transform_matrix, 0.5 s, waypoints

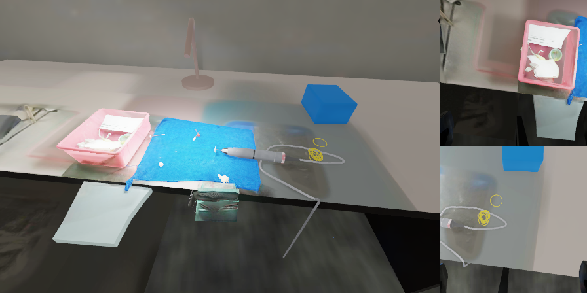R 273 -353 316, 48 -1 -88, 2 -100 1, 98. L 279 355 320, 50 -1 -87, 0 -100 1, 98. Camera 0 -3 339, 75 -3 -67, -3 -100 2
right matrix: 0.877 0.016 0.481 0.273 0.021 -1.000 -0.005 -0.353 0.481 0.015 -0.877 0.316; gripper: 0.098
left matrix: 0.867 0.001 0.499 0.279 0.004 -1.000 -0.005 0.355 0.499 0.006 -0.867 0.320; gripper: 0.098

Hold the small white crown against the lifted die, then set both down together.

right matrix: 0.888 0.087 0.451 0.272 0.084 -0.996 0.026 -0.312 0.451 0.015 -0.892 0.284; gripper: 0.081
left matrix: 0.838 -0.066 0.542 0.279 -0.046 -0.998 -0.051 0.328 0.544 0.018 -0.839 0.287; gripper: 0.083
